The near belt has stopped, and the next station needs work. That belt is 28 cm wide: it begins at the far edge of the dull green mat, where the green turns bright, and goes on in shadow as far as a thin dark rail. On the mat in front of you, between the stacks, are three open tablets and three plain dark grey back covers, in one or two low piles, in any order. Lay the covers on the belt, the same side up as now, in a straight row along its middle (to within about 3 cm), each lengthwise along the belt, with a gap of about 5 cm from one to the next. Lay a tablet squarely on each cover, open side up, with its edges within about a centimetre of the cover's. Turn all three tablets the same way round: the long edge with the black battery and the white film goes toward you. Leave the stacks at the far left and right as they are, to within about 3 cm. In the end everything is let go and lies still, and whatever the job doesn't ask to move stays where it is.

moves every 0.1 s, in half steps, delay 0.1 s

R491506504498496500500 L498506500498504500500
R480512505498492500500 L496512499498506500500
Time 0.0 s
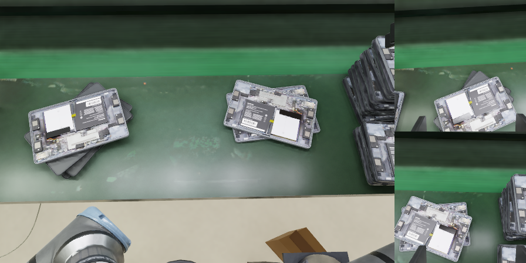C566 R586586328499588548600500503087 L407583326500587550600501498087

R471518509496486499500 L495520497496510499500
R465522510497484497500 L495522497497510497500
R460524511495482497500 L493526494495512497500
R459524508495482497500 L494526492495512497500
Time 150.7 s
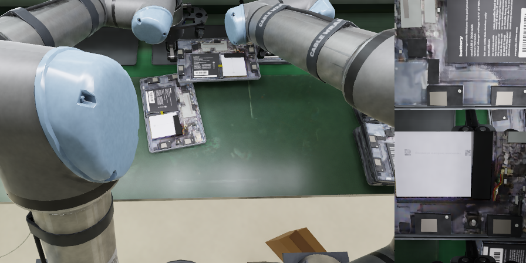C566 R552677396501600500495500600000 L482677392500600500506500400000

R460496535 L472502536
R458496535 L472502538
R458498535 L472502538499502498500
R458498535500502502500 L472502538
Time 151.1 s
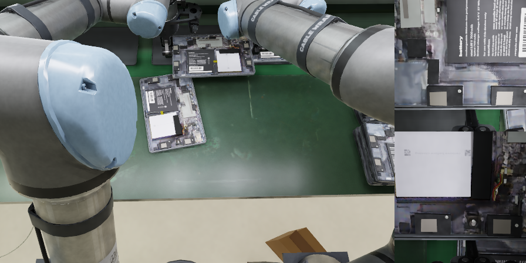C566 R548677399501600500495500600000 L478677396499600500506500400000

R458498535 L472502538499504498500
R458498535 L472502536
R459498533 L472500536
R459498533 L472500536
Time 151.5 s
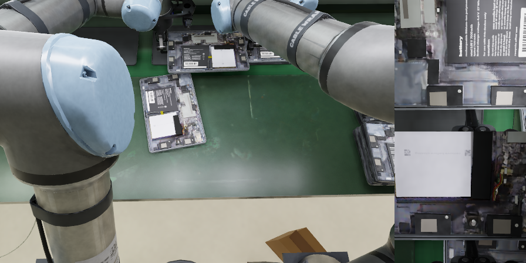C566 R544677403501600500496500600000 L475677400500600500505500400000

R459498533 L472500536
R459498533 L472502536
R458498535 L472502538
R459498533500502502500 L472502536
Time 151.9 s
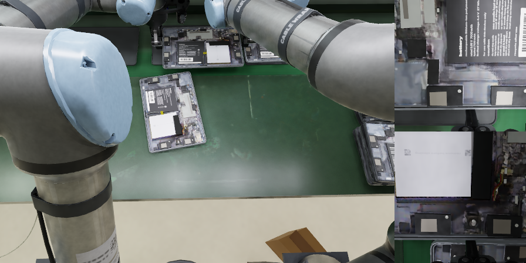C566 R540677408501600500496500600000 L470677405500600500504500400000

R461498533 L474502537500502500500
R467498527 L481502528
R467500523 L483504527
R470502521 L484508523
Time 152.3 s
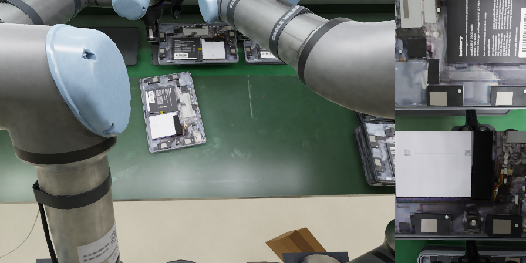C566 R537677411501600499497501600000 L467677409499600500504500400000

R470504521 L484508523
R470506519 L484510521
R473506518 L487510519
R473506516 L489510518
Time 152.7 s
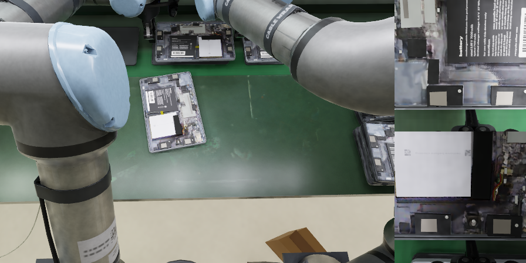C566 R534678414500600499498501600000 L464678412499600500503500400000

R476506515 L490510516
R478506513 L492510515500502498500
R479506511 L493510513
R479504511 L495510511
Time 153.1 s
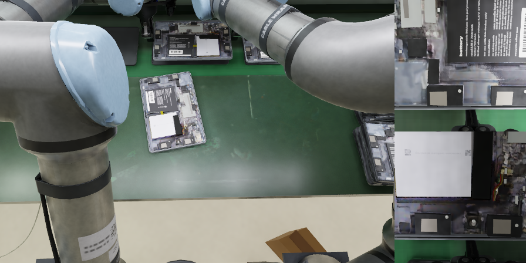C566 R532679415500600499498501600000 L463679413499600500503500400000

R481504510 L495508511
R481504510500502500500 L497508512
R484504508 L498506510
R486504507 L500508508
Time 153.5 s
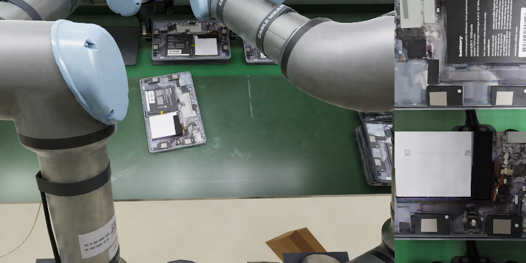C566 R531679416500600499498501600000 L461679415499600500503500400000

R489504503 L503508505
R489504501 L505510503
R489506501 L506510501
R491506502 L506510501
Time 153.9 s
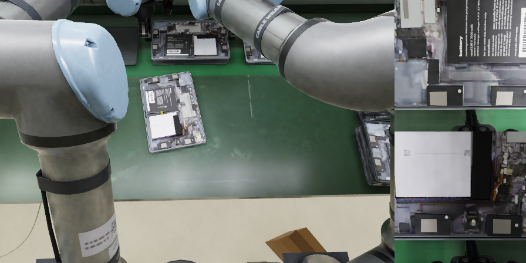C566 R531680417501600499499501600000 L461680415499600500503500400000

R491506502 L506510501
R491508502 L506510500
R492508500 L506512500
R492508500 L506512500
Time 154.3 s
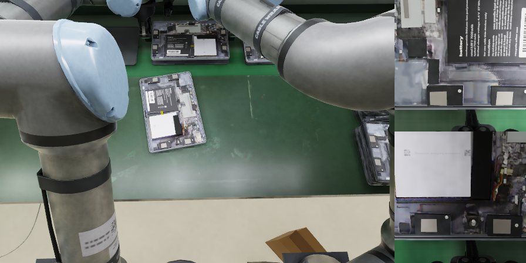C566 R531681417501600499499501600000 L461681416499600501503501400000

R492508500 L507512498
R492508500 L507512498
R492506500 L507512498
R492504500 L507510498
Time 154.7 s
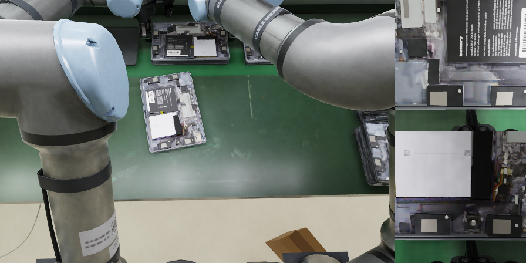C566 R531682417501600499499501600000 L461682415499600501503501400000

R492504500 L506508500
R492502500 L506506500
R492502500 L506506500
R492500500 L506504500
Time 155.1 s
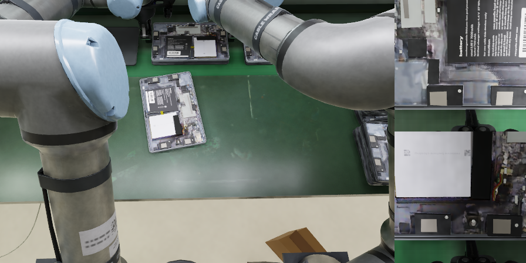C566 R531682417501600499499501600000 L461683415499600500503500400000

R492500500 L506504500
R492500500 L506502500
R492500500 L506502500
R492500500 L506502500
R492500500 L506502500
R492500500 L506502500
R492500500 L506502500
R492498500 L506502500
R502496500 L496500499
R515494500 L484496500
R513482499 L484486500
R515472500 L486474499
R512460501 L488462499
R508454500 L492456498
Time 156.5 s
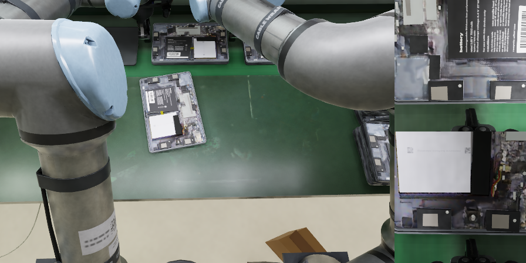C566 R532681417501600499498501600000 L460681415500600500502500400000

R500458492502504500500 L492460500500504500500
R495462480502508500500 L490466500500508500500
R492470473502510500500 L490474500500512500500
R489480462500512500500 L488482499500514500500
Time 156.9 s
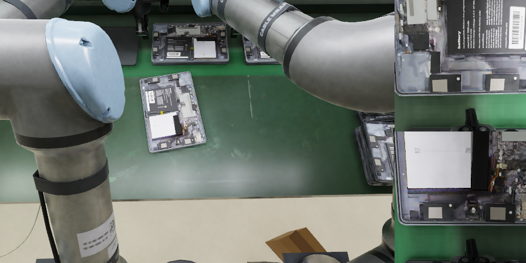C566 R532676415500600500500500600000 L459677415500600500500500400000

R487486460500514500500 L486488499500516500500
R486492457500516500500 L486492497500516500500
R485494455500516500500 L486494497500516500500
R485496455502518500500 L487496495500516500500
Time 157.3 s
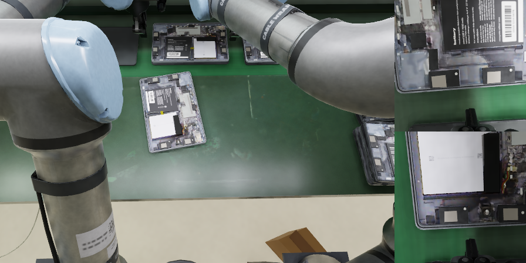C566 R531675411501600499505501600000 L458676415500600500495500400000

R485496455502516500500 L487498495500516500500
R485496453502518500500 L489498495500516500500
R485496453500516500500 L489498495500518500500
R485496453500516500500 L489500495500518500500
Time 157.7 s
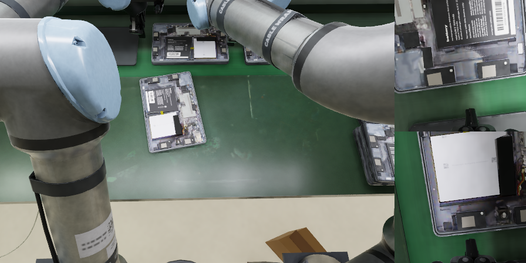C566 R529675405500600500513500599000 L456675414500600500487500401000

R485496453500516500500 L489500495500518500500
R483496454500518500500 L491500496500516500500
R483496454500518500500 L491498496500516500500
R483496454500518500500 L491498496500516500500
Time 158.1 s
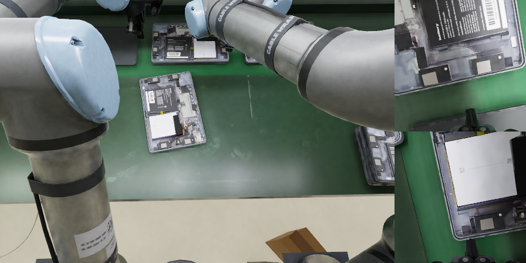C566 R527675399501600499520500598000 L455676414500600500480500402000

R483496454502516500500 L491498494500516500500
R483496454502516500500 L491498494500516500500
R483496454502516500500 L493498494500516500500
R483496454500516500500 L493498494500516500500
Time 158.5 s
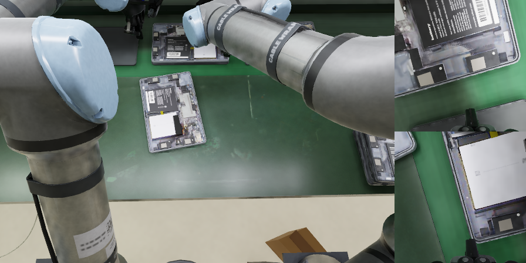C566 R525675394500600500527500596000 L455675413500600500473500404000

R483496454500516500500 L495500495500516500500
R483496454500518500500 L495500495500518500500
R483496454500518500500 L495500495500518500500
R483496454500518500500 L495498495500518500500
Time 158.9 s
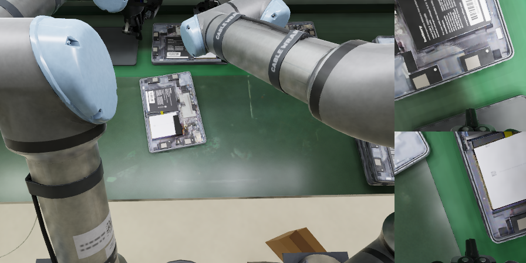C566 R523675388501600500533500594000 L454676413500600500467500406000

R483496454500516500500 L496498493500516500500
R483498454500516502500 L498498493500516500500
R483498454501516502500 L498498493500516500500
R483498454501516502500 L498500493500516500500
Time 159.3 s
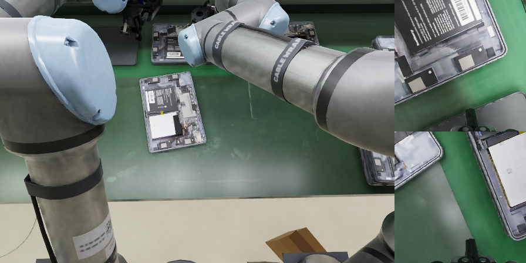C566 R521675383500600499540500592000 L454675412500600500460500408000

R481496454502518500500 L498500491500518500500
R481496454500518500500 L500500492500518500500
R481496454500518500500 L500498492500518500500
R481496454500518500500 L500498492500516500500
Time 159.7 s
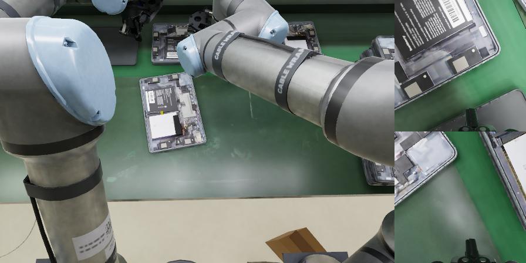C566 R519675377500600500546500589000 L454676411500600500453500411000

R481498454500516500500 L502498492500516500500
R480498456500516500500 L502498492500516500500
R480498456500516500500 L502500490500518500500
R480498456500516500500 L504500491500518500500
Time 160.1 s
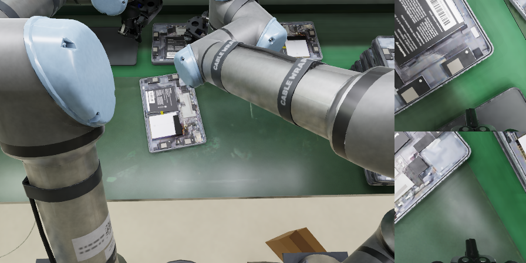C566 R516675372500600500552500585000 L454675410500600500448500415000

R480496456500518500500 L505500489500518500500
R481496454500518500500 L507498489500518500500
R481496454500518500500 L507498489500518500500
R481498454502518500500 L507498489500518500500
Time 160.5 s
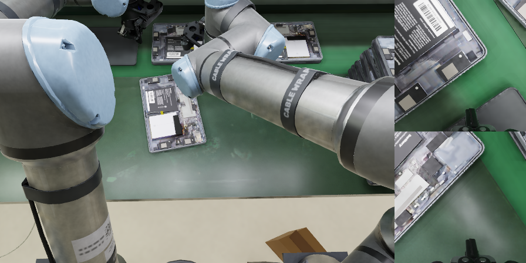C566 R514675366500600499559500581000 L455676409500600500441500419000

R480498456502518500500 L507498489500518500500
R480498456502518500500 L507500489500516500500
R480498456500518500500 L509500488500516500500
R478498455500518500500 L509500488500518500500
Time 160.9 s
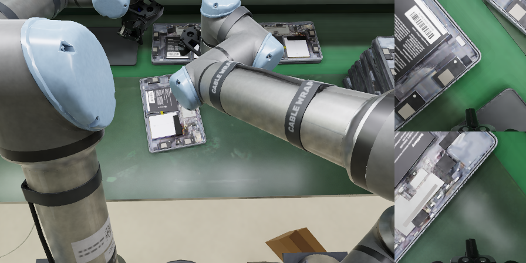C566 R512675362500600500564500577000 L455676408500600500436500423000

R478496455500516500500 L509498488500518500500
R478496455500516500500 L509498488500518500500
R478496455500516500500 L510498486500518500500
R478498455500518500500 L512498486500518500500
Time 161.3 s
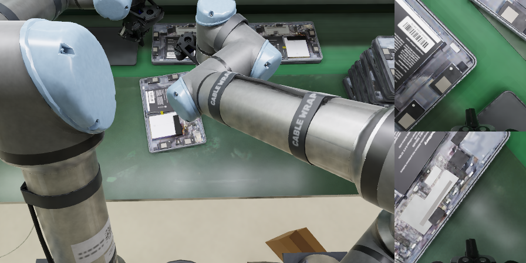C566 R509675356500600500570500572000 L457676406500600500430500428000

R478498455500518500500 L512500486500518500500
R478498455500518500500 L512500484500518500500
R478498457500518500500 L512500484500518500500
R478498457500518500500 L514498485500518500500
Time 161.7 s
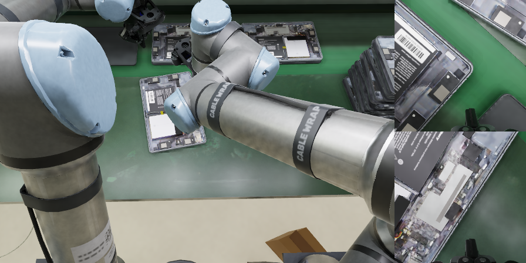C566 R507675351500600500574500567000 L458676405500600500426500433000

R478498457502518500500 L514498485500518500500
R478498455502518500500 L514498485500518500500
R478498455502518500500 L515498483500518500500
R478498455500518500500 L515500483500518500500
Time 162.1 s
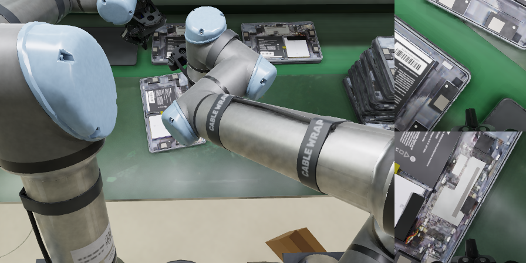C566 R504675345500600500580500561000 L460675403500600500421500439000

R478498457500518500500 L517500482500518500500
R478498457500520500500 L517500482500518500500
R478496457500520500500 L517500482500520500500
R478496457500520502500 L517498480500520500500
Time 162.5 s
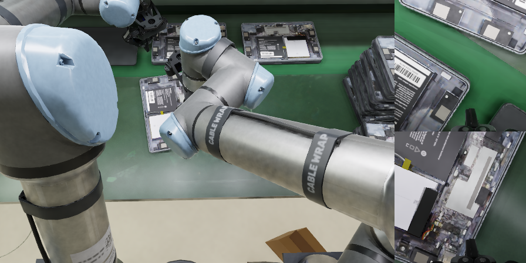C566 R502675340501600500583500555000 L461676401500600500417500445000

R476498457500520502500 L519498480500520500500
R476498457500518502500 L519498480500520500500
R476498457500518500500 L520500478500520500500
R476498457500518500500 L520500478500520500500
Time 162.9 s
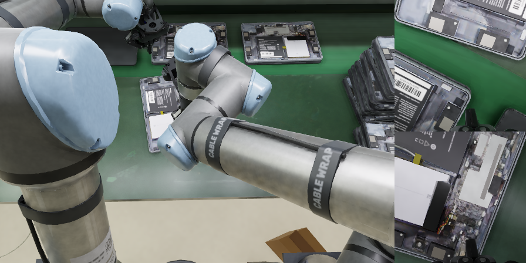C566 R499675335500600500588500548000 L464676399500600500412500452000

R476498455500520500500 L522500477500520500500
R476498457500520500500 L522500477500520500500
R476498457502520500500 L522498477500520500500
R476498457502520500500 L523498475500520500500
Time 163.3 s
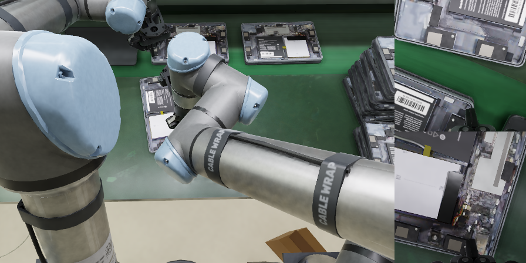C566 R496675329500600499592500540000 L467676396500600500408500460000

R477498459502520500500 L522498477500518500500
R481498468500516500500 L517500480500514500500
R483498471500514500500 L517500482500514500500
R484498471500514500500 L517500482500514500500
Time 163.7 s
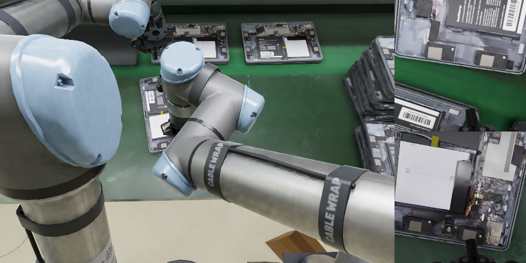C566 R494675325500600500594500534000 L469676393500600500406500466000

R484498471500514500500 L517500482500514500500
R486498472500512500500 L517500482500514500500
R487498476500512500500 L515500483500512500500
R488502481500510500500 L514504487500510500500
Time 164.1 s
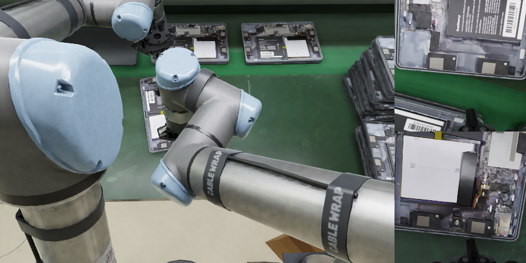C566 R492675322500600500596500528000 L471676391500600500404500472000

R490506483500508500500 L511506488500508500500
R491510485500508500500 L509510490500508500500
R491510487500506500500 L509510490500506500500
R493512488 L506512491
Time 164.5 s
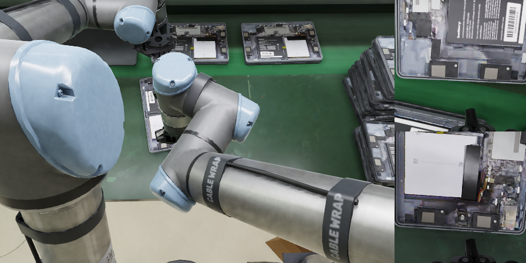C566 R490676320500600500597500524000 L472677390500600500403500475000

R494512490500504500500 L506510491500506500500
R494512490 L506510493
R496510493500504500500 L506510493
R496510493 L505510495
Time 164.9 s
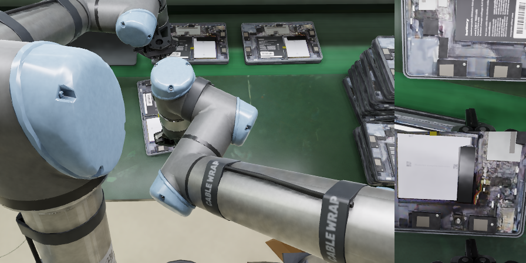C566 R490677318500600500597500523000 L473678389500600500403500477000

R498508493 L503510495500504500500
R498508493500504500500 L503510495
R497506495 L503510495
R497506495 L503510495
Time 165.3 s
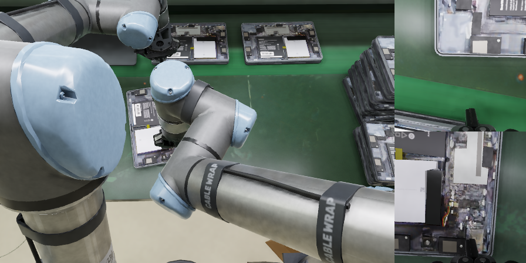C566 R489678318500600500598500522000 L474678389500600500402500478000

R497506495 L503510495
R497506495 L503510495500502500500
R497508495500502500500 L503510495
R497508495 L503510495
